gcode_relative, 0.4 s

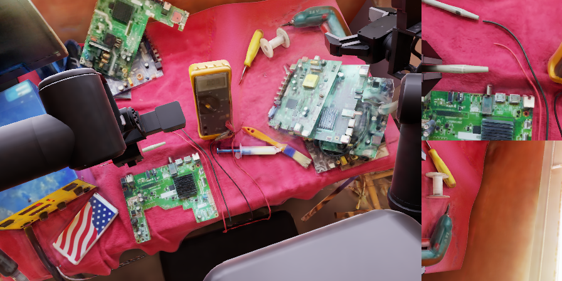R 467 -329 178, 81 22 -55, 27 -96 0, 107. L 349 170 64, 2 0 -100, -100 -8 -2, 10. Camera 149 50 776, 25 -7 -97, -28 -96 0

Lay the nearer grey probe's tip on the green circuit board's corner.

T2 G91 G1 X-47.2 Y-15.1 Z-0.9 A0.2 B0.5 C2.6 S0.0
